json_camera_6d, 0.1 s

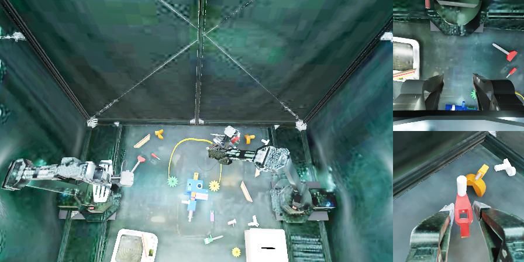R 204 49 1286, 64 -26 72, 71 55 -44, 21. L -334 217 951, 6 43 90, -1 -90 44, 40. Camera 1231, 2 -44 -90
{"right": {"position": [0.204, 0.049, 1.286], "rotation": [0.279, -0.796, -0.536, 0.714, 0.546, -0.438], "gripper": 0.021}, "left": {"position": [-0.334, 0.217, 0.951], "rotation": [-0.998, 0.038, 0.052, -0.011, -0.900, 0.436], "gripper": 0.040}}

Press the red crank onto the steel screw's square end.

{"right": {"position": [0.191, 0.055, 1.243], "rotation": [0.155, -0.877, -0.454, 0.796, 0.384, -0.469], "gripper": 0.000}, "left": {"position": [-0.334, 0.217, 0.951], "rotation": [-0.998, 0.038, 0.053, -0.012, -0.900, 0.436], "gripper": 0.041}}
